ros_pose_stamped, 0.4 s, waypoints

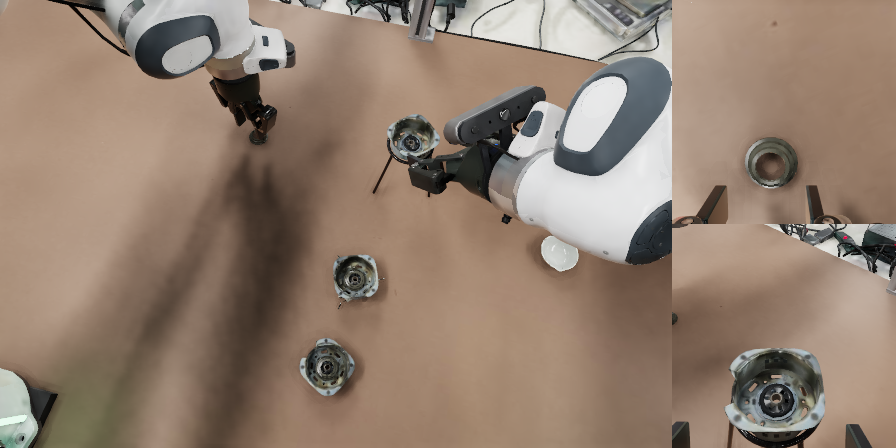R 541 -58 190, 56 50 -66, 67 -74 0, 87. L 601 289 51, 0 0 -100, -38 -93 0, 49. Camera 147 1 757, 38 9 -92, 25 -97 0
right_pose: {position: {x: 0.5414, y: -0.0583, z: 0.1901}, orientation: {x: -0.850, y: -0.328, z: -0.386, w: 0.148}}
right_gripper: {position: 0.0873}
left_pose: {position: {x: 0.6006, y: 0.2886, z: 0.0506}, orientation: {x: -0.981, y: 0.192, z: 0.001, w: 0.000}}
left_gripper: {position: 0.0493}

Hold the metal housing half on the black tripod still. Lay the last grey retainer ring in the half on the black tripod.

right_pose: {position: {x: 0.5514, y: -0.0510, z: 0.1760}, orientation: {x: -0.850, y: -0.327, z: -0.387, w: 0.148}}
right_gripper: {position: 0.0878}
left_pose: {position: {x: 0.6074, y: 0.2840, z: 0.0254}, orientation: {x: -0.982, y: 0.191, z: 0.000, w: -0.002}}
left_gripper: {position: 0.0485}
